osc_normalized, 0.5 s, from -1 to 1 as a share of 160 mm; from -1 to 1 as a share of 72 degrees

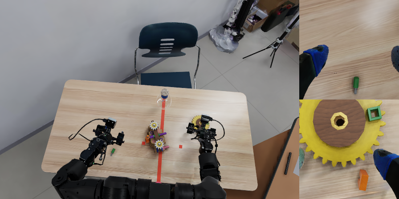R 400 -222 33, 48 -8 -87, -17 -99 0, 83. L 308 253 154, 62 -18 -77, -28 -96 0, 77. Camera -28 50 1249, 44 3 -90, 9 -100 1

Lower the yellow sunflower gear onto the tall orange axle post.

[0.000, 0.001, -0.005, 0.000, 0.000, 0.000, -0.54, 0.000, 0.000, 0.000, 0.000, 0.000, 0.000, -0.64]
